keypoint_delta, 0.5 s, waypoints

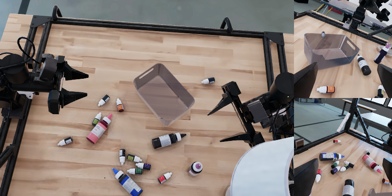R 197 695 208, -91 18 -38, -42 -26 87, 73. L -179 729 343, 98 20 3, 9 -31 -94, 70. Camera 912, 1 92 38, 100 -1 0

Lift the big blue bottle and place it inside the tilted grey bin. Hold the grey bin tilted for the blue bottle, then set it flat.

R389468467566606526532561426 L564478509484579555455561511
